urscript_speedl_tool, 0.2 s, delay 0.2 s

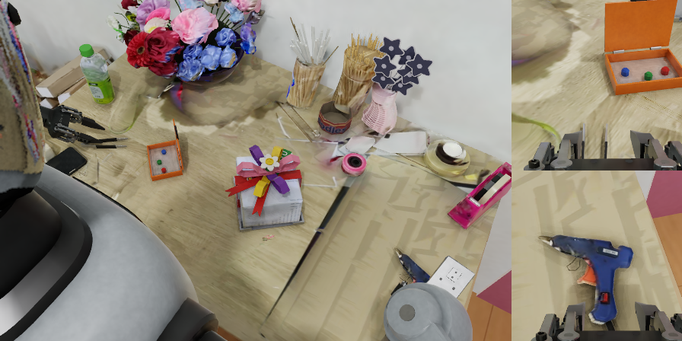R 305 745 236, 35 87 35, 72 -1 -70, 46. L -415 790 696, 82 57 8, 10 -1 -99, 46. Camera 848, 0 81 59, 100 0 0

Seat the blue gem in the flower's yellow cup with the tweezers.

speedl(in_tool([0.000, 0.000, 0.000, 0.00, 0.00, 0.00]), a=5) # right
rq_move(136) # right
speedl(in_tool([-0.015, -0.008, -0.011, 0.00, 0.03, 0.04]), a=5) # left
rq_move(140) # left
